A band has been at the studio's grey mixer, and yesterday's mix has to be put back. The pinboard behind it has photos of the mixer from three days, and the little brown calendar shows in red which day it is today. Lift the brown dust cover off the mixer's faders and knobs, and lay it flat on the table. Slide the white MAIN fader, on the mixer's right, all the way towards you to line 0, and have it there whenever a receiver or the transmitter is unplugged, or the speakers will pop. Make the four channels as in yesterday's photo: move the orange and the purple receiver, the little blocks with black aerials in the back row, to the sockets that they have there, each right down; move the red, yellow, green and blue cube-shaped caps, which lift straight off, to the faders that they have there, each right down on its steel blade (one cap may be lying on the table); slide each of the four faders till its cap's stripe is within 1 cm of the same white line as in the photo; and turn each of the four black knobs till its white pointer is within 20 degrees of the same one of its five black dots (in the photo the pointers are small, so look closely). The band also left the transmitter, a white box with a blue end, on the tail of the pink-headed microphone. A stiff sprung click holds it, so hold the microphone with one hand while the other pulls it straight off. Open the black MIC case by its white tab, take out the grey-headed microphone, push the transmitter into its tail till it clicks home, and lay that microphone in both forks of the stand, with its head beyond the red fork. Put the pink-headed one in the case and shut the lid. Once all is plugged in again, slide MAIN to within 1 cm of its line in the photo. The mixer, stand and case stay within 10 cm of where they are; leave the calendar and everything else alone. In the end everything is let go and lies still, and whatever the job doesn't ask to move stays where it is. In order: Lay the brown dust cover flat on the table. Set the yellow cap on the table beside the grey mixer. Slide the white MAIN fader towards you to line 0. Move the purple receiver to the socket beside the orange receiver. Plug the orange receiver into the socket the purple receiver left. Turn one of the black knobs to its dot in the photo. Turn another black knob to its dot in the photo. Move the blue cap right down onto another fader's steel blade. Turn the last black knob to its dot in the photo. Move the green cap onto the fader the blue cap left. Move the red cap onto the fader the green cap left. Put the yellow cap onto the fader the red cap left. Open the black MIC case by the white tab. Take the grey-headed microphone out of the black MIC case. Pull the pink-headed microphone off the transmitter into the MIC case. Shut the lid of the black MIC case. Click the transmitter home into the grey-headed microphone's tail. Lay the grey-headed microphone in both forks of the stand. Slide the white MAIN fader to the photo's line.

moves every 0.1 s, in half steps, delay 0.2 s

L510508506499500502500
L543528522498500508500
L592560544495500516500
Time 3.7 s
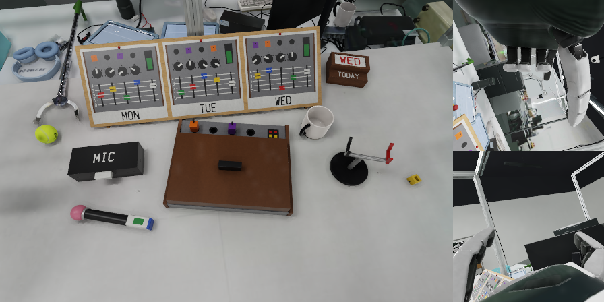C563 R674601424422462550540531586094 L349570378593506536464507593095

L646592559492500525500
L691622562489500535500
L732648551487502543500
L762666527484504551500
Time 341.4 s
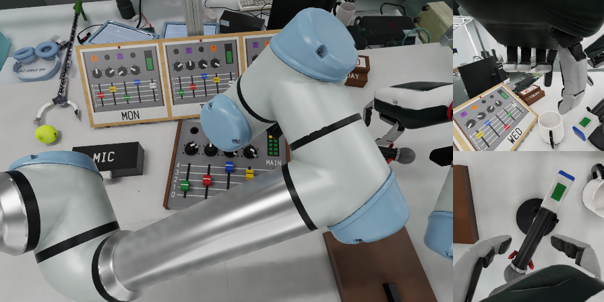C563 R590634330502600490485510598049 L550625343512598516561480577060

R478460506512476503500
R489482503506488501500
R497496501
hold
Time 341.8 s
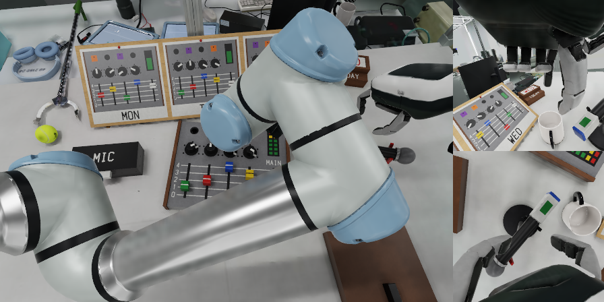C563 R584625331500600500463500593049 L550625343512598516561480577060

hold
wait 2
L500512493498496499500
L495542476491488499500
L487582451481476501500
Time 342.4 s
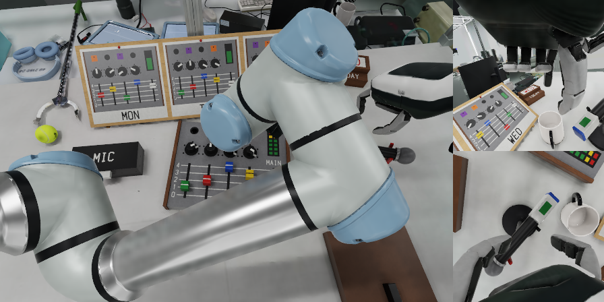C563 R584625331500600500463500593049 L550625343512598516561480577060

L476616426475464504500
L466636404472454505500
L459640388475450507500
L452634380482450508500
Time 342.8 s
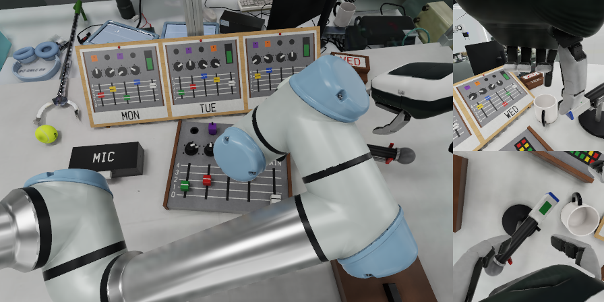C563 R584625331500600500463500593049 L547640333510599507548489587060

L450616379490456510500
L451592386496462511500
L458566401501470510500
L468544424504476509500
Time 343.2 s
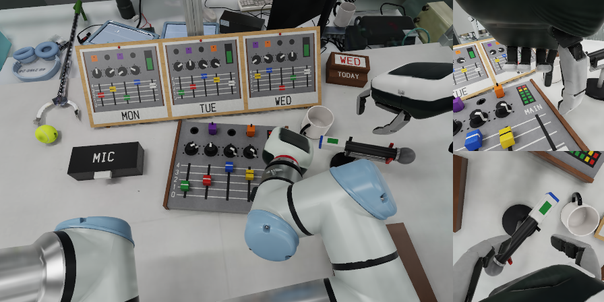C563 R584625331500600500463500593049 L539663312504600498520501598060

L480524454504486505500
L490510481501494503500
hold
hold
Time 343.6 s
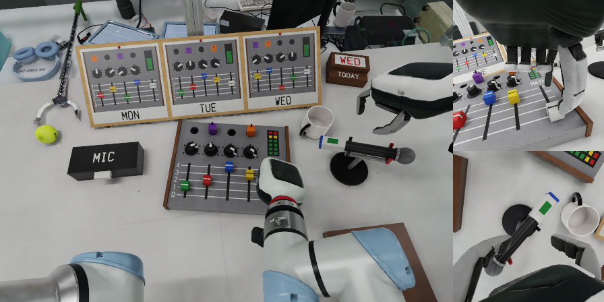C563 R584625331500600500463500593049 L534670299500600500507500600060

L500498504
L500498504
L501498503
hold
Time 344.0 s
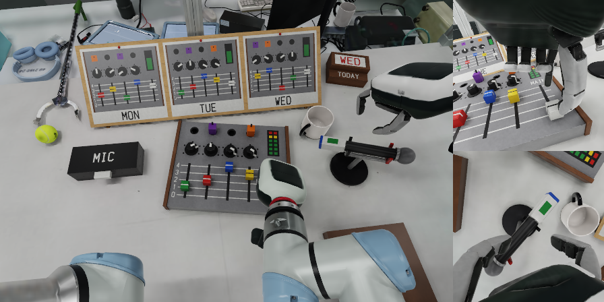C563 R584625331500600500463500593049 L533671299499600499507501600060

hold
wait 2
L500510500500500500491
L500524500500500500491
L500532500500500500484
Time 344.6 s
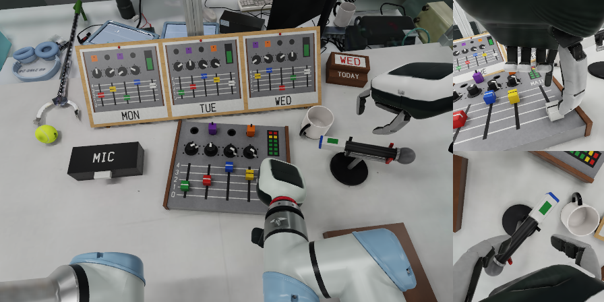C563 R584625331500600500463500593049 L534671299499600500507501600060

L497536501500500500488
L497534501500500500495
L497526501
L496522500
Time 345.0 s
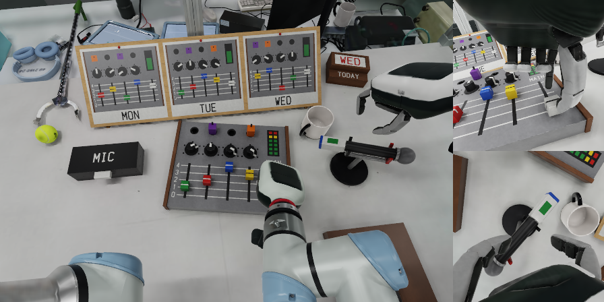C563 R584625331500600500463500593049 L534675299500600500507500600045

L496522500
L496522500
L498518499
L498510499
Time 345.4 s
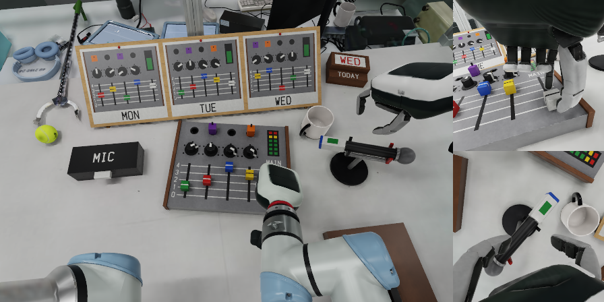C563 R584625331500600500463500593049 L534679299500600500507500600045

L498508499
L498504499500500500491
L498504499500500500491
L498502499500500500483
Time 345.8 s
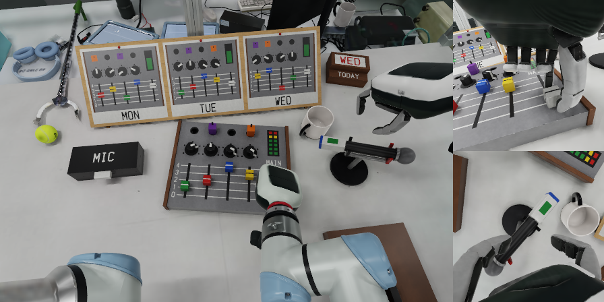C563 R584625331500600500463500593049 L534680299500600500507500600043

L496502500500500500483
L498502499500500500484
L498502499500500500486
L498502499501500503491
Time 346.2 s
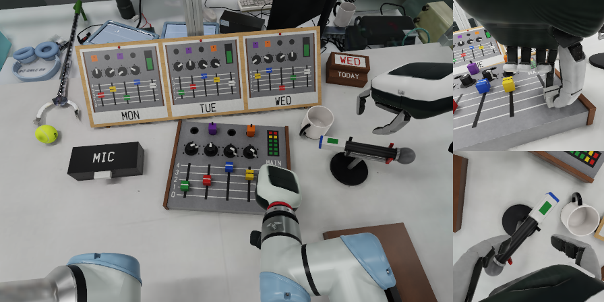C563 R584625331500600500463500593049 L534680299500600500507500600026

L498502499499500502491
L498502511499500502491
L499502522
L500502528
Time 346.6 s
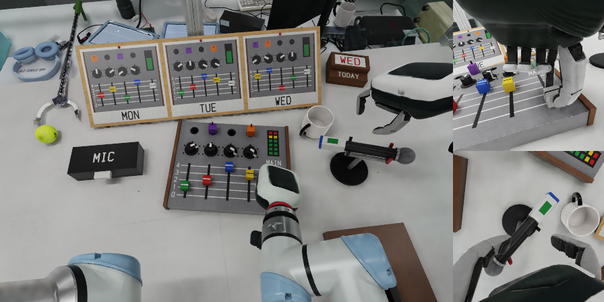C563 R584625331500600500463500593049 L534680300500600500506500600026

L500502528
L499502530
L500502528
L500502528
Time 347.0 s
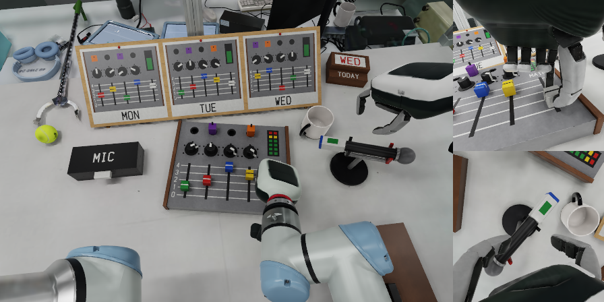C563 R584625331500600500463500593049 L534680304500600499506501600026

L500502528
L500502521
L500502516
L498502515
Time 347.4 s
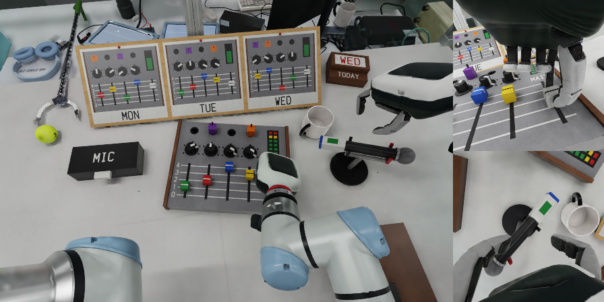C563 R584625331500600500463500593049 L535680309500600500506501600026

L500502516
L499502513
L499502506
hold
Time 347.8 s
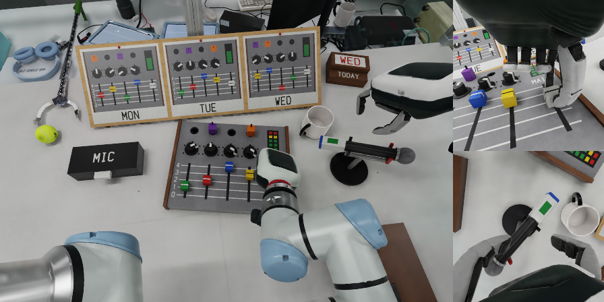C563 R584625331500600500463500593049 L535680312500600499506501600026

L498502499500500500532
L498502499500500500532
L498502499500500500519
L500498500500500500506
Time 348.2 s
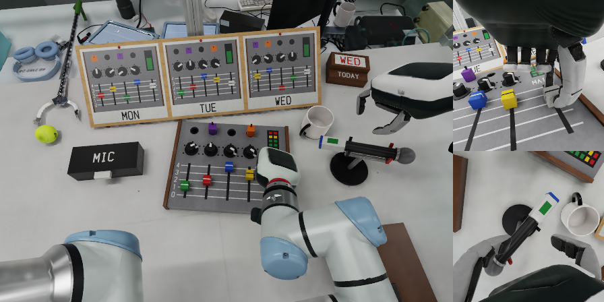C563 R584625331500600500463500593050 L534681312500600499506501600037

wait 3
L503488499
L503476499
L502474501
L502472501501500498522
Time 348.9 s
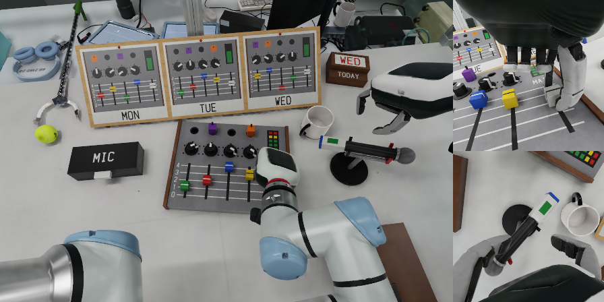C563 R584625331500600500463500593050 L534680312499600499506501600046

L502470501500500500522
L502472501500500500513
L499474502500500500505
L501470503
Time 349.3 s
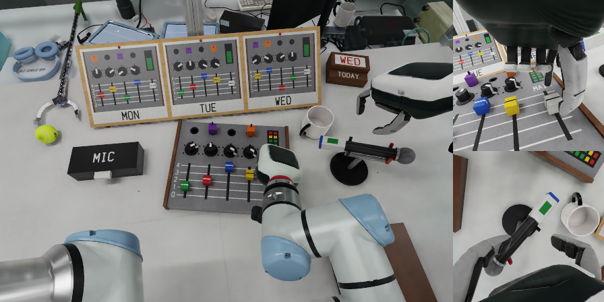C563 R584625331500600500463500593050 L535675312500600500506501600064

L499472502
L497486501
L501494503
hold
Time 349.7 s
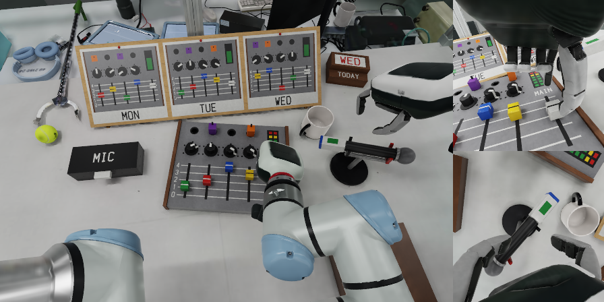C563 R584625331500600500463500593050 L534671312500600500506500600065

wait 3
L496482495
L481440482
L457388463
L432364449
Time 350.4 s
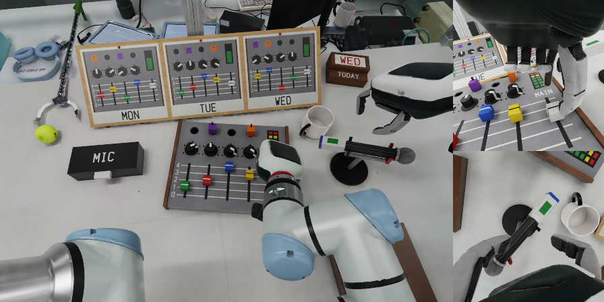C563 R584625331500600500463500593050 L534668312500600500506500600065

L422372450
L437410466
L468460484
L490492494
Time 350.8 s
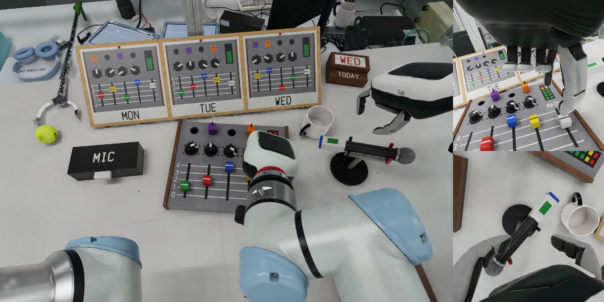C563 R584625331500600500463500593050 L523646305500600500506500600065

L499504497
L499502497
L499504497
hold
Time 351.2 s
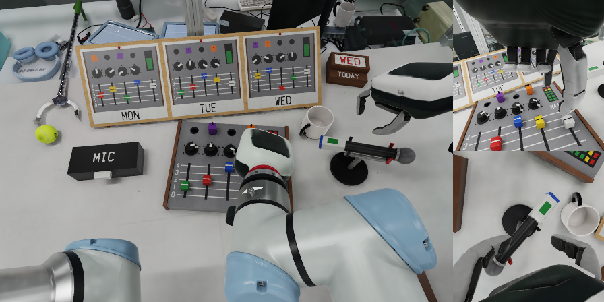C563 R584625331500600500463500593050 L521642303500600500506500600065

hold
hold
hold
hold
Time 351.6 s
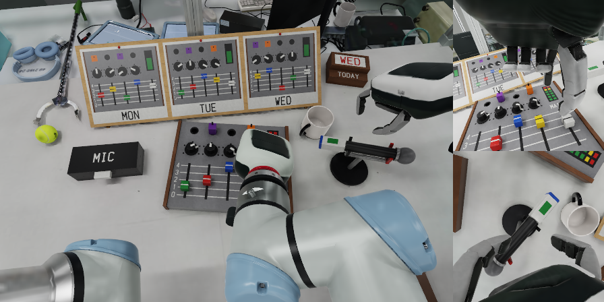C563 R584625331500600500463500593050 L521642303500600500506500600065

hold
hold
hold
hold
